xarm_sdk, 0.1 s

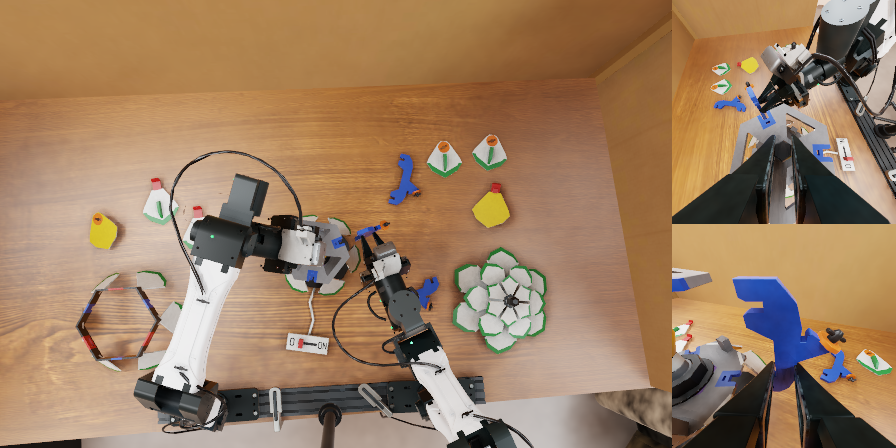R 355 -114 155, 92 30 -25, 31 -95 0, 19. L 329 -3 253, -14 -75 -64, -98 18 0, 16. Camera 271 -28 1115, 12 -2 -99, -4 -100 1
right.set_servo_cartesian([355.5, -114.0, 154.7, -179.6, -75.8, 17.9])
right.set_gripper_position(168)
left.set_servo_cartesian([329.0, -2.6, 252.8, 179.8, -50.0, -100.2])
left.set_gripper_position(139)

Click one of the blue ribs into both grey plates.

right.set_servo_cartesian([347.5, -100.7, 167.7, -186.0, -79.9, 26.1])
right.set_gripper_position(0)
left.set_servo_cartesian([328.8, -2.7, 252.6, 179.6, -50.0, -100.0])
left.set_gripper_position(0)
